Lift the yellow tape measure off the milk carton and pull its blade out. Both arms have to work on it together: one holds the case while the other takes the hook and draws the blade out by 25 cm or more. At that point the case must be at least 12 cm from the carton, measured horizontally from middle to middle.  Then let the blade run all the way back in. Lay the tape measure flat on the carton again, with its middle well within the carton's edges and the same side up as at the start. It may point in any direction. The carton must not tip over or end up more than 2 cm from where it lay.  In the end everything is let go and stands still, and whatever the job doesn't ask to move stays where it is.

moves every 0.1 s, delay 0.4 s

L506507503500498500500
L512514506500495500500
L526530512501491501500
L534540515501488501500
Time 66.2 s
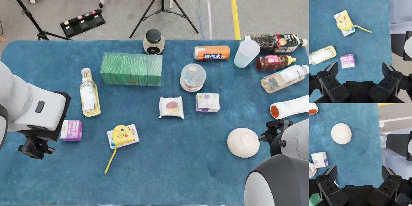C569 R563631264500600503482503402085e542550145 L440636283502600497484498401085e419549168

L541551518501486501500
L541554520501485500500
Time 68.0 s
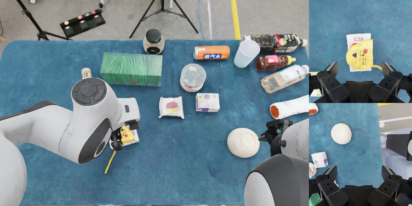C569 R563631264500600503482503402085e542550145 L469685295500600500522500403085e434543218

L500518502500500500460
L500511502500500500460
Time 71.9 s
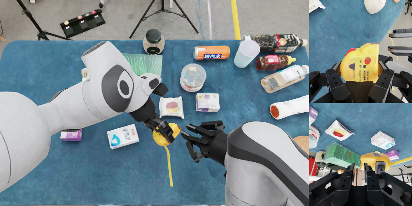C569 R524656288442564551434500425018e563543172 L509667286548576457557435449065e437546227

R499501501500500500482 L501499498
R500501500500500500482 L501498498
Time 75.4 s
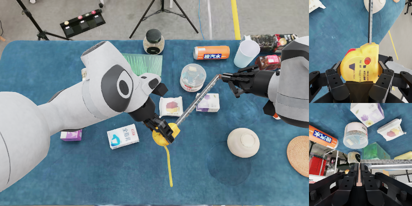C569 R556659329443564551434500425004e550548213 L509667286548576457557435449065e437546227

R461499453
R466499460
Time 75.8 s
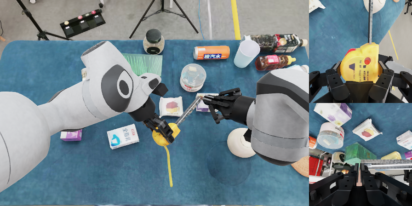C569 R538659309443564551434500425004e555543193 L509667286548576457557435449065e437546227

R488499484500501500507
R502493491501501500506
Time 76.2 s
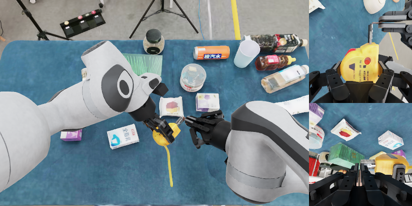C569 R525659294443564551434500425005e559542181 L509667286548576457557435449065e437546227

R514485488
R508492493
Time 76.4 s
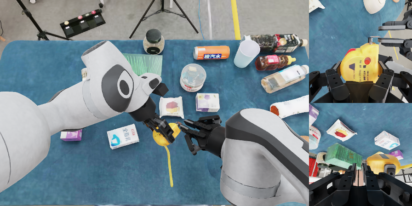C569 R524658292443564551433500425011e561543177 L509667286548576457557435449065e437546227

R503497498e496500494
Re493498502
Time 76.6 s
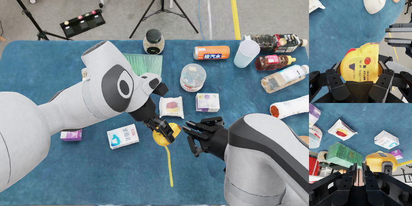C569 R526656291443564552433501426011e563543173 L509667286548576457557435449065e437546227

hold
R501498502
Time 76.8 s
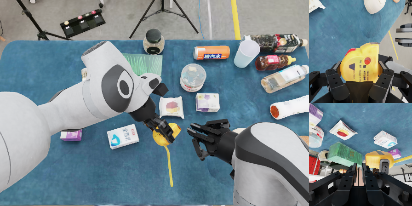C569 R529653288443563552433501426011e565544168 L509667286548576457557435449065e437546227

R501499501
hold
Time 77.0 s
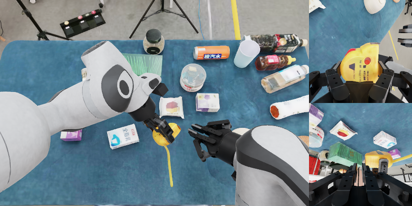C569 R528653288443564552433501426011e564544167 L509667286548576457557435449065e437546227

hold
R503497499 L494500501503502502490
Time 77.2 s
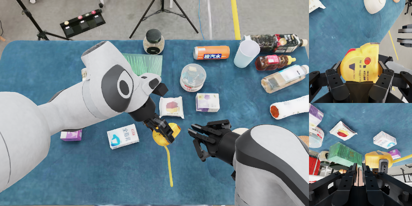C569 R529653288443564552433501426011e564544167 L509667286548576457557435449065e437546227

R505494497 L488500502505505504490
R509489492 L476500503510509507490
R511487489 L468500504513513508490
R513486488 L459502506517516511490
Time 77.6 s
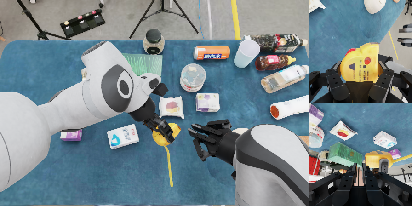C569 R529653288443564552433501426011e564544167 L508667287548577457557436449065e437546227

R512486488 L455503507519518512490
R509490491 L454509508520519513490
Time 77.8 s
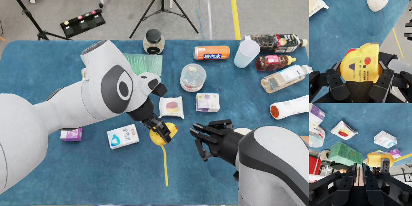C569 R530652288443564552433501426011e564545164 L505667287543580459556441442065e436546226

R506493493 L454516506519519512490
R503498497 L458526507517516511490
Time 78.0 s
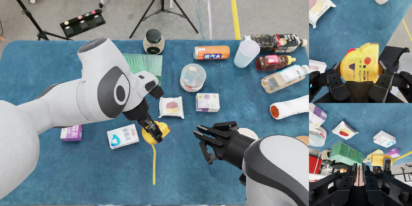C569 R533648285443563552433501426011e565547157 L496668289531589466551454427065e435544220

R501498499e492499498 L463532507516514510490
Re492499499 L474536505512511507490
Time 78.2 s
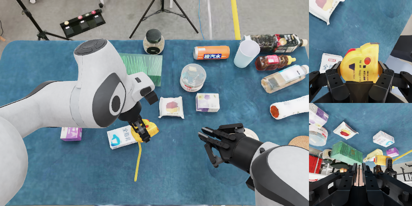C569 R535646283443563552433501426011e564548153 L489668291522594474545467417065e434543217

L484538504508507505490
L494537503504503502490
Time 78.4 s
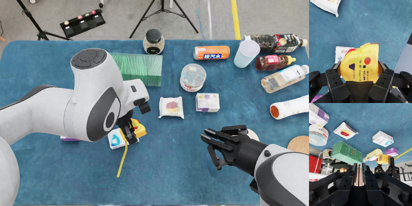C569 R536645282443563552433501426011e564549150 L479672293511598485535482408065e434543213

L499533503
L501525501
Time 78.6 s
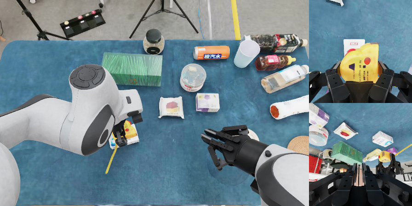C569 R536645282443564552433501426011e563549150 L472679294504600494527494404065e433543214

L500519501
L500509502
